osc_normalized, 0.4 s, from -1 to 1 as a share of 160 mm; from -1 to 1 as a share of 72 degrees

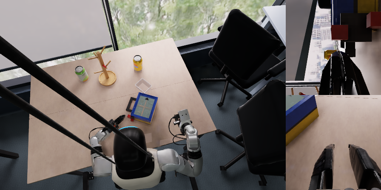R 245 -254 101, 82 18 -54, 21 -98 0, 20. L 290 57 61, 61 -80 -2, -3 1 -100, 0. Camera -87 -39 1041, 46 -3 -89, -11 -99 -2

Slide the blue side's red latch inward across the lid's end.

[0.000, 0.000, 0.000, 0.000, 0.000, 0.000, 0.49, -0.001, -0.001, 0.003, 0.000, 0.000, 0.000, 1.00]
